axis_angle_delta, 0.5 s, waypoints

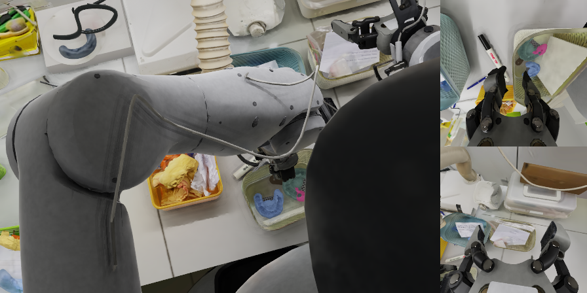R 461 -252 192, 81 10 -58, 13 -99 1, 121. L 272 -42 67, -12 -1 -99, -99 -10 12, 31. Camera 152 102 946, 20 -6 -98, -30 -95 0

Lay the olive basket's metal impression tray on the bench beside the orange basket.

left position: -1.0 -0.7 4.8; rotation: -0.11 -0.29 -0.95 5.6; gripper: 4.6
